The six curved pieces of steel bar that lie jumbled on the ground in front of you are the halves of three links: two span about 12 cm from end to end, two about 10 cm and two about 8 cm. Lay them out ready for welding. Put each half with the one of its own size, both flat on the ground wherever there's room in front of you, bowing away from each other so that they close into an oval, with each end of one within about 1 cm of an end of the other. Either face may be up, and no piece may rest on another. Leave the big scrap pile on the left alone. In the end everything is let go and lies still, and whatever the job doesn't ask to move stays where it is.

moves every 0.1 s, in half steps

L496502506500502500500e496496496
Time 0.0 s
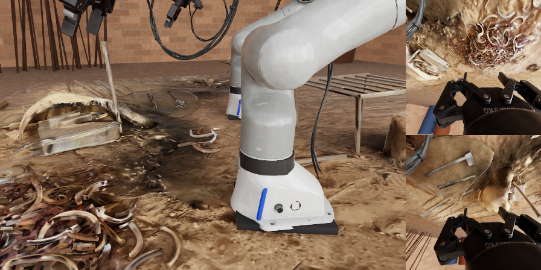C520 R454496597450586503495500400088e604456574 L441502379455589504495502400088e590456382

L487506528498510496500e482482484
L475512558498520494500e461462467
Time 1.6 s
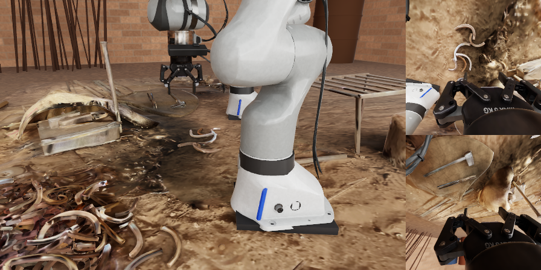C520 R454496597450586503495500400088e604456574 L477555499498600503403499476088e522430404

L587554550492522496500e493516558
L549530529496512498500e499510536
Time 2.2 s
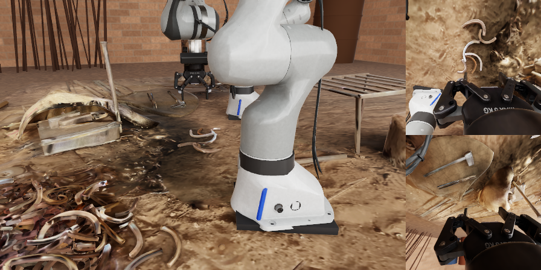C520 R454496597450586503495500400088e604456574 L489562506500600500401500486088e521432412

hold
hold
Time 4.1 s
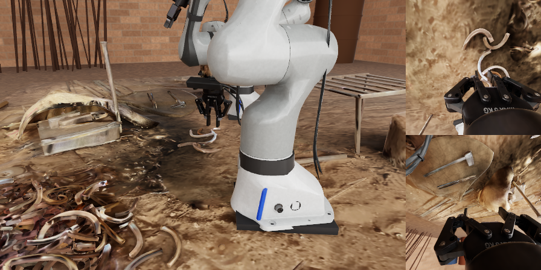C520 R454496597450586503495500400088e604456574 L505582492500600500410500544032e522433414

L490542482
L490546486
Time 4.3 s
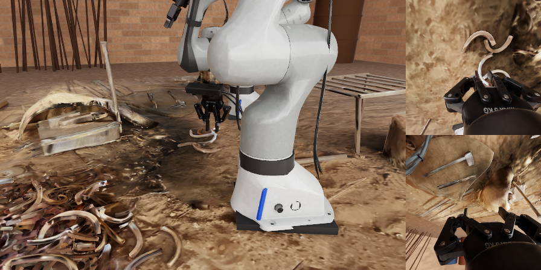C520 R454496597450586503495500400088e604456574 L504586490500600500410500544032e521434417

L492540492
L496532498
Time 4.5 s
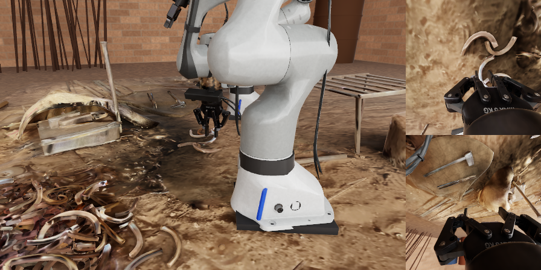C520 R454496597450586503495500400088e604456574 L504590490500600500410500544032e520436420

L498520502
L498516502
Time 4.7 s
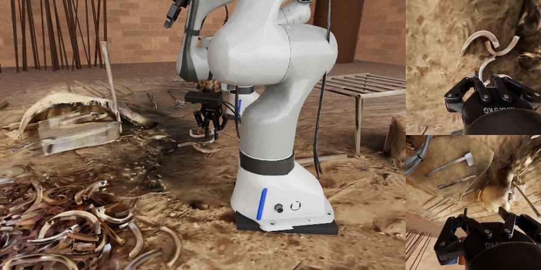C520 R454496597450586503495500400088e604456574 L504592490500600500410500544032e519436422

L498512502
L498512500
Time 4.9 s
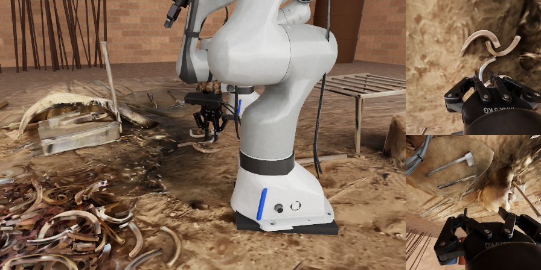C520 R454496597450586503495500400088e604456574 L504594490500600500410500544032e519437423

L500508502
L500506502
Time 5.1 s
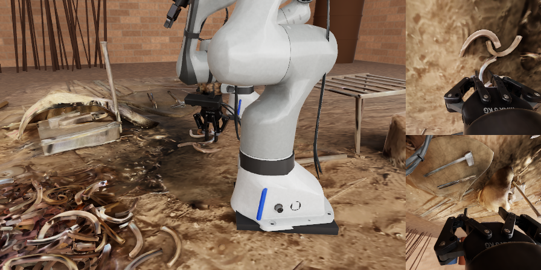C520 R454496597450586503495500400088e604456574 L504594490500600500410500544032e519437424

hold
hold
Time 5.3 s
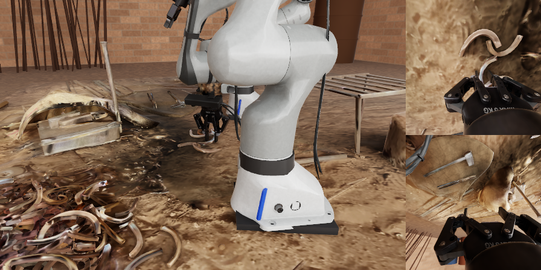C520 R454496597450586503495500400088e604456574 L504594490500600500410500544032e519438424

L498502500500500500468
L498502500500500500468
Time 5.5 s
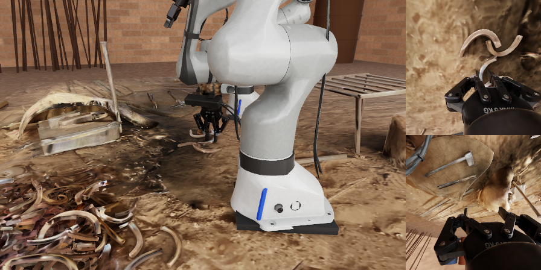C520 R454496597450586503495500400088e604456574 L504595490500600500410500544024e519438424

L500502500500500500471
L500500502500500500481
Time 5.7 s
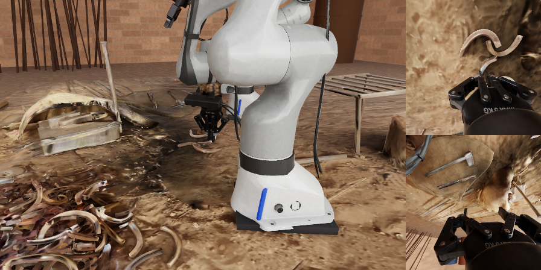C520 R454496597450586503495500400088e604456574 L504595490500600500410500544010e519438424

L500500500500500500490
L500500500498500500490
L508492504500500500490
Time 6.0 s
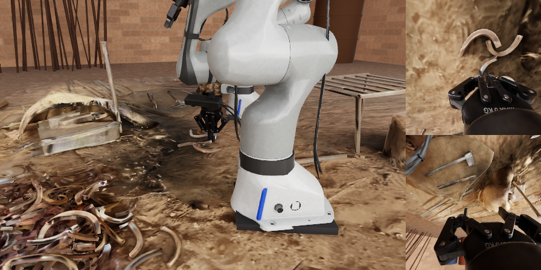C520 R454496597450586503495500400088e604456574 L504595490500600500410500544010e519438424

L516484510
L516464508
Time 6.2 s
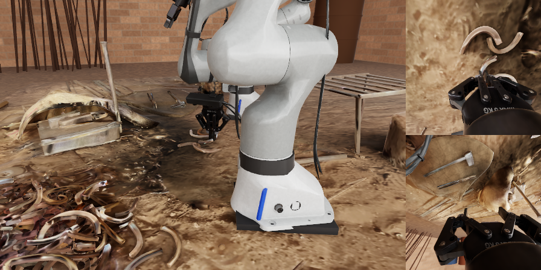C520 R454496597450586503495500400088e604456574 L505593491500600500410500544010e520437423

L512448504
L538448491494490498490
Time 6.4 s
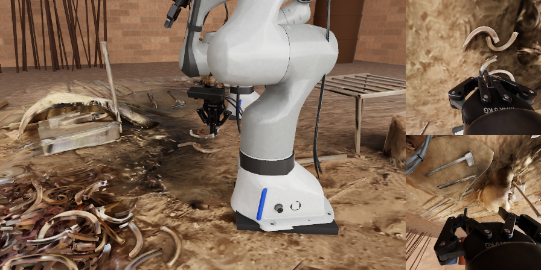C520 R454496597450586503495500400088e604456574 L507587491500600499410500543010e522435419

L572458481488482494490
L602480476484476490490
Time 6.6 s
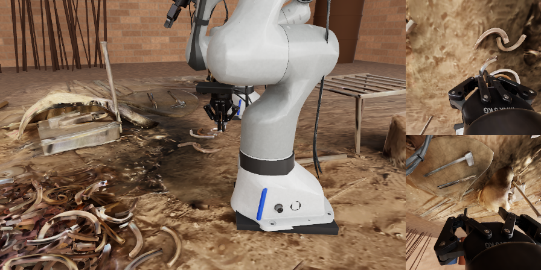C520 R454496597450586503495500400088e604456574 L516584489503600495407504536010e524433415

L604490478484470488490
L594508478486474490490
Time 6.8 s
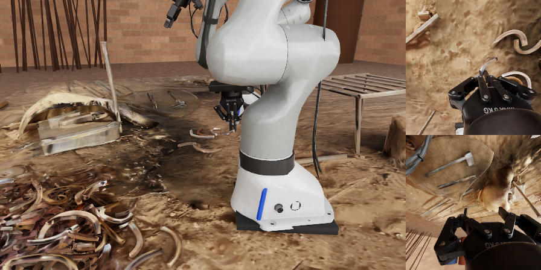C520 R454496597450586503495500400088e604456574 L526584487508599489404510525010e527433415

L586516482488482492490
L556518487494490494490
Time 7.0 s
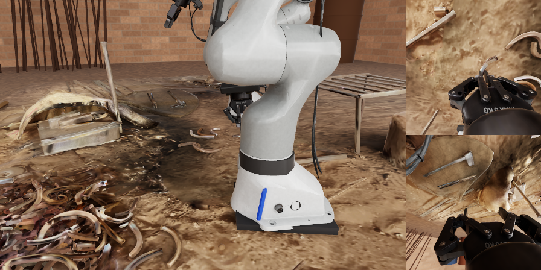C520 R454496597450586503495500400088e604456574 L533585485510599487403513520010e528433416

L534514495
L512504498
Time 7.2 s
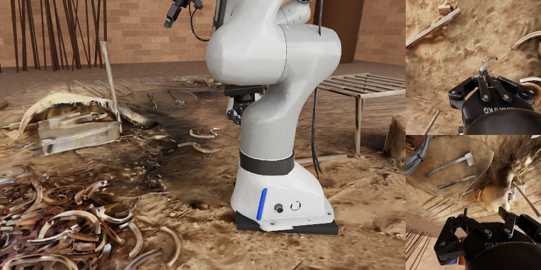C520 R454496597450586503495500400088e604456574 L537587485512598486403514519010e528434417

L506502498
hold
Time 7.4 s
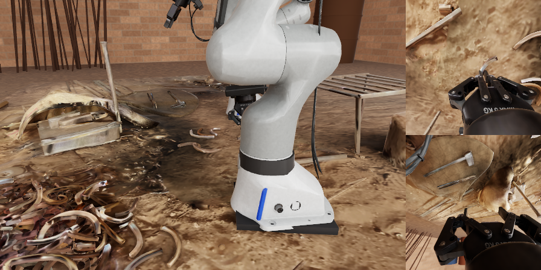C520 R454496597450586503495500400088e604456574 L537587484512598486403514519010e528434417

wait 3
L500512500
L502526500
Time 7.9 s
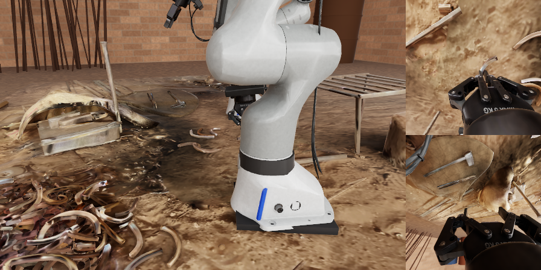C520 R454496597450586503495500400088e604456574 L537588484512598486403514518010e528434418

L502532500
L500526502
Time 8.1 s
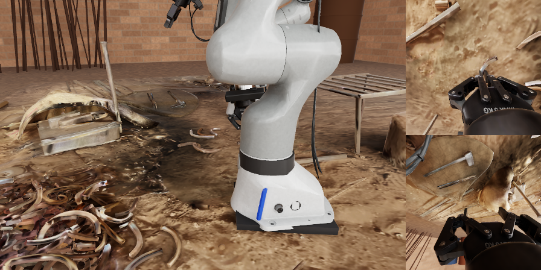C520 R454496597450586503495500400088e604456574 L537592484512598486403514518010e528436421

L500514502
L500510500
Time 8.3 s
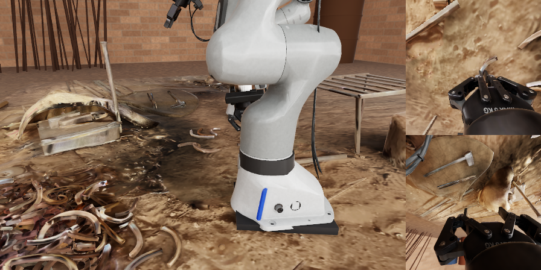C520 R454496597450586503495500400088e604456574 L537593484512598486403514518010e527436423

L498508500
L498504500
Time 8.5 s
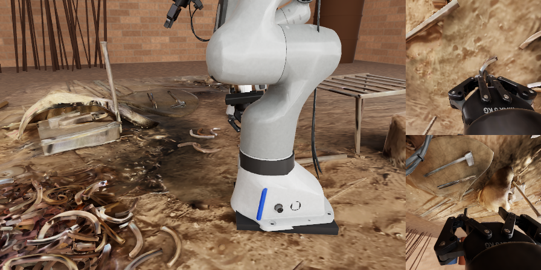C520 R454496597450586503495500400088e604456574 L537594484512598486403514518010e527436423

hold
hold
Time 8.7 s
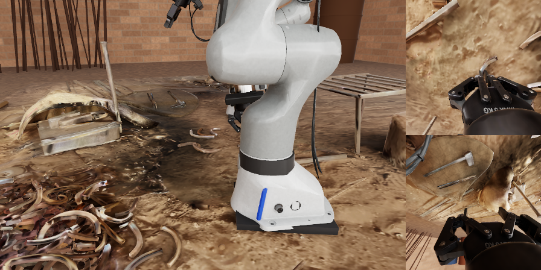C520 R454496597450586503495500400088e604456574 L537594484512598486403514518010e527437423

L500500500500500500516
L500500500500500500516
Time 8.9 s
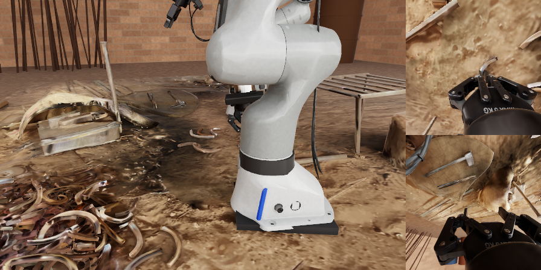C520 R454496597450586503495500400088e604456574 L537594484512598487403514518015e527437423

L500500500500500500516
L500500500500500500507
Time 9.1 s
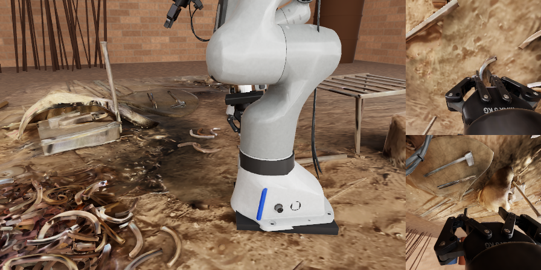C520 R454496597450586503495500400088e604456574 L537594484512598487403514518027e527437423

hold
hold
L500482500
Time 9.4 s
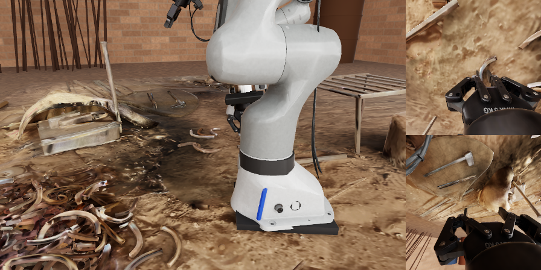C520 R454496597450586503495500400088e604456574 L537594485512598487403514518027e527436423

L498462500
L474452496500470502500
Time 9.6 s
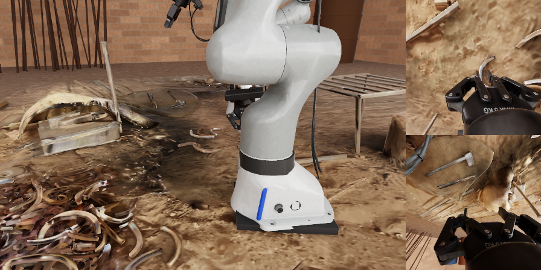C520 R454496597450586503495500400088e604456574 L536589485512598487402514514027e528435419

L450456491500440504500
L428476487502422506500
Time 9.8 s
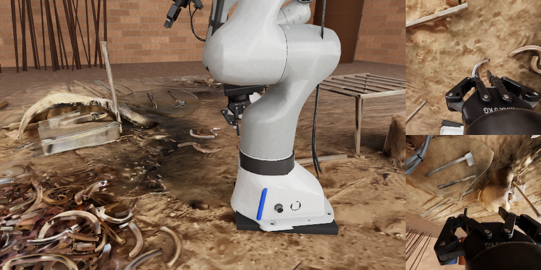C520 R454496597450586503495500400088e604456574 L530585484513599490401512489027e527433414

L424484489502412508500
L420488488502408508500
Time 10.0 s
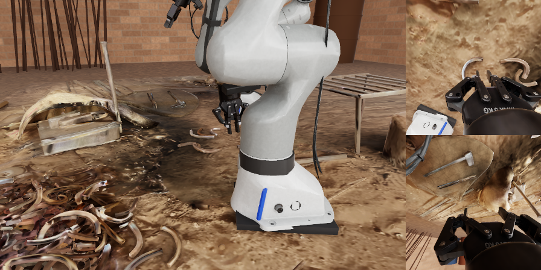C520 R454496597450586503495500400088e604456574 L521584483513599495410509457027e526432411

L418486488502408508500
L420486490502408508506
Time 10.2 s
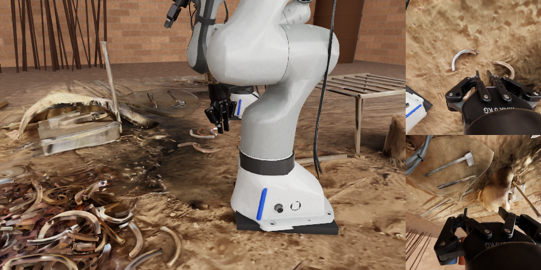C520 R454496597450586503495500400088e604456574 L512583482511599500431508428028e525431408

L422488489500410508506
L418494488498410506500
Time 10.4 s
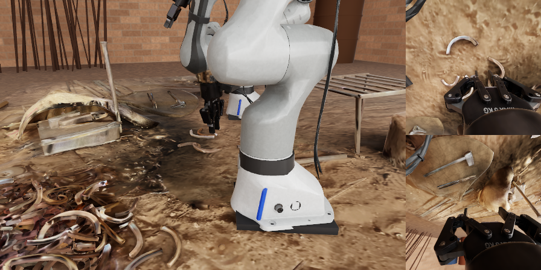C520 R454496597450586503495500400088e604456574 L504582481508600503459506409033e524430406

L416494490496408506500
L416496490494408506500
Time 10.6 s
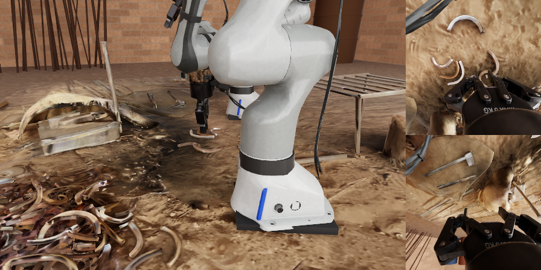C520 R454496597450586503495500400088e604456574 L497581480506600504484505401033e523430406

L418496492492408504500
L420498492492414504500
